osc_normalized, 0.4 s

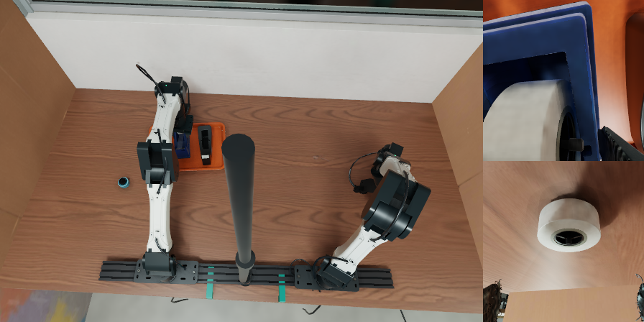R 258 -501 76, -20 -51 -84, 94 -35 -1, 85. L 490 268 99, 0 8 -100, -4 -100 -8, 54. Camera -107 17 1025, 47 1 -88, 4 -100 1

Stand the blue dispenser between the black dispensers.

[0.000, 0.000, 0.000, 0.000, 0.000, 0.000, -0.84, -0.001, 0.001, -0.077, 0.008, 0.003, 0.005, 0.72]
